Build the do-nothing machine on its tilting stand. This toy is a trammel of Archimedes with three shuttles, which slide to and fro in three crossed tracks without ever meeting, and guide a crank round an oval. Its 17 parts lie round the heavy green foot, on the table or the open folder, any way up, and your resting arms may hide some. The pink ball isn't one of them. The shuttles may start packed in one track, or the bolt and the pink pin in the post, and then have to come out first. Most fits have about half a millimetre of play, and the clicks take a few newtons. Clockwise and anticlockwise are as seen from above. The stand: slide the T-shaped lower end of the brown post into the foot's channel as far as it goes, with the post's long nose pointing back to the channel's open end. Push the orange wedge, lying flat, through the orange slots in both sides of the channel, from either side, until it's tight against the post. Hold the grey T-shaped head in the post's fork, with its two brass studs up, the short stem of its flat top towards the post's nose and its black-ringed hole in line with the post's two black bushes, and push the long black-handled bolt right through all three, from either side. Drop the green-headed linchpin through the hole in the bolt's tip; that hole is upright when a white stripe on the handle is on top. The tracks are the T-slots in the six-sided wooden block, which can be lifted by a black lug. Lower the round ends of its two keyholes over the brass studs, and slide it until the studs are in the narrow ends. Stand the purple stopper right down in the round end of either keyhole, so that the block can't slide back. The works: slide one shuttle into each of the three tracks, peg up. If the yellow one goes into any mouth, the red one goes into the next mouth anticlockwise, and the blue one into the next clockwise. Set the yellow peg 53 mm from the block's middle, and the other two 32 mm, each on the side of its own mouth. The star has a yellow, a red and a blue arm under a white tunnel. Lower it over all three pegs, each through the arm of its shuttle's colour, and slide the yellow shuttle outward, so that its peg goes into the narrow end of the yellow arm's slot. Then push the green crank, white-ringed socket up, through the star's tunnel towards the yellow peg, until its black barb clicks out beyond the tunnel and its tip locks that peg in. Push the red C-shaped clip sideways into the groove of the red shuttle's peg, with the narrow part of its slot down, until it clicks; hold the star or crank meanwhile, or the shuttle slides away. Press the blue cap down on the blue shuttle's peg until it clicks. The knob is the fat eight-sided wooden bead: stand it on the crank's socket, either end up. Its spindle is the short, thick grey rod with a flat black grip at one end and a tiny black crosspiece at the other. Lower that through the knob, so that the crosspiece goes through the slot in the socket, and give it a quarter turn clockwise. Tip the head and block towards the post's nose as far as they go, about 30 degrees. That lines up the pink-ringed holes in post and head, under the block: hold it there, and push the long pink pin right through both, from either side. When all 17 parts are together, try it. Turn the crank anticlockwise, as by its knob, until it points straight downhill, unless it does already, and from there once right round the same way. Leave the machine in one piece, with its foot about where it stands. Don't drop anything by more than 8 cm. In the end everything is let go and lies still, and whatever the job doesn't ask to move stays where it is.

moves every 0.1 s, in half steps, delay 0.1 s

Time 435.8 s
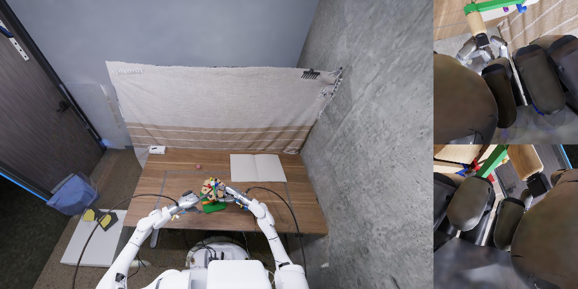C548 R504766378407535485517503401028e595772271 L485762362554580527543447573092e396734255

hold
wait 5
R514484501 L491492516501492493464
R527466504 L484482534499484485464
R531464506507496496500 L473476551497476477487
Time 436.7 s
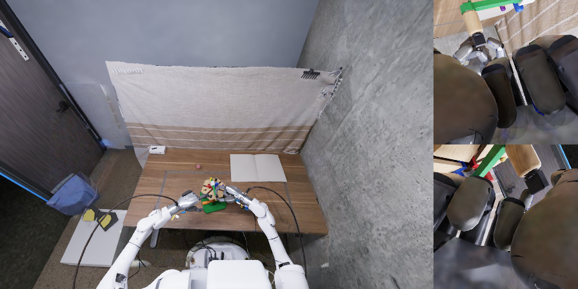C548 R506763377407534484517502402028e596772272 L483760365556577530536445575055e397736254

R524472507512490493500 L467476556496474475500
R513484507517484489500 L459480558496472475500
R506494506521480484500 L455484556496470475500
R502496504515486490500 L470492534497480486500
